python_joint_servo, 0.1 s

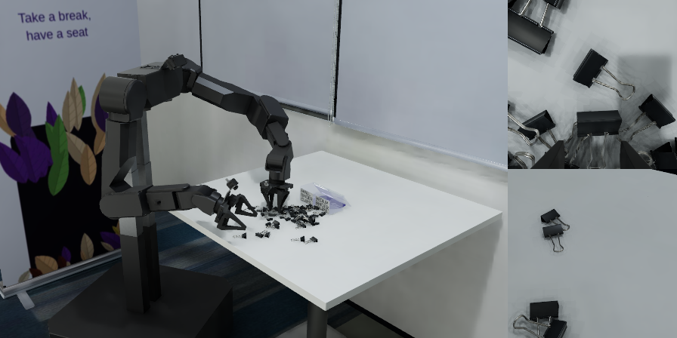R joints 4 5 -1 -105 -5 0 32, 447 -230 69, 94 0 -34, 0 -100 0, 99. L joints 67 -9 -92 60 59 -41 -60, 470 -27 27, -1 -14 -99, -99 12 -1, 31. Camera 987 -1670 802, -32 88 -34, 94 34 0
right.servo_j([0.066, 0.085, -0.022, -1.837, -0.089, 0.002, 0.554])
right.gripper.move(0.099)
left.servo_j([1.178, -0.151, -1.613, 1.046, 1.025, -0.708, -1.053])
left.gripper.move(0.031)

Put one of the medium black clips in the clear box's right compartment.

right.servo_j([0.060, 0.084, -0.021, -1.838, -0.088, 0.001, 0.559])
left.servo_j([1.175, -0.147, -1.614, 1.053, 1.020, -0.702, -1.055])
left.gripper.move(0.032)
